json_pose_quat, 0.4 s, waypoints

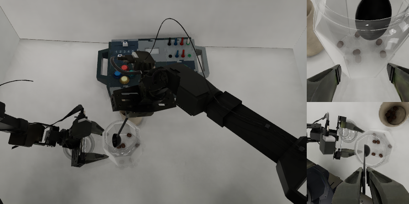R 284 54 257, 2 45 -89, 30 -85 -43, 2. L 270 148 56, 6 -80 -59, -100 -9 3, 66. Camera -4 -13 869, 47 1 -88, 3 -100 0
{"right": {"position": [0.284, 0.054, 0.257], "rotation": [0.230, -0.961, -0.147, -0.043], "gripper": 0.002}, "left": {"position": [0.270, 0.148, 0.056], "rotation": [0.312, 0.665, -0.596, 0.325], "gripper": 0.066}}

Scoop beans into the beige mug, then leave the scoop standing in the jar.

{"right": {"position": [0.296, 0.041, 0.196], "rotation": [0.297, -0.941, -0.160, -0.007], "gripper": 0.000}, "left": {"position": [0.270, 0.147, 0.056], "rotation": [0.313, 0.665, -0.594, 0.326]}}
